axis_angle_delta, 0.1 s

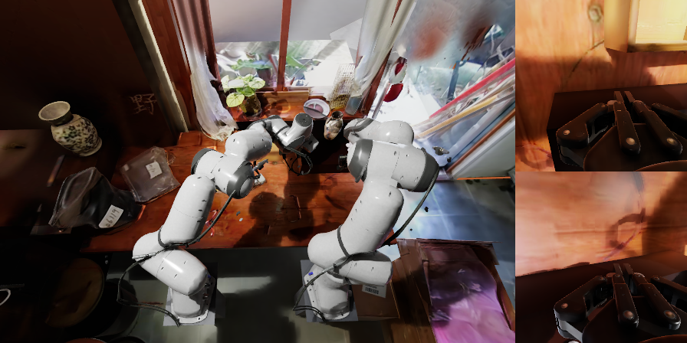R 511 -417 70, 3 39 -92, 0 92 39, 11. L 621 -210 65, 24 -6 -97, 97 1 24, 11. Camera -198 0 1203, 52 0 -85, -2 -100 -1

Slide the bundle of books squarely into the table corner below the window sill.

right position: 2.2 -1.8 0.7; rotation: -0.24 -0.97 -0.06 1.9; gripper: 1.0
left position: 0.7 -3.3 1.4; rotation: -0.66 -0.72 -0.22 4.7; gripper: 1.0
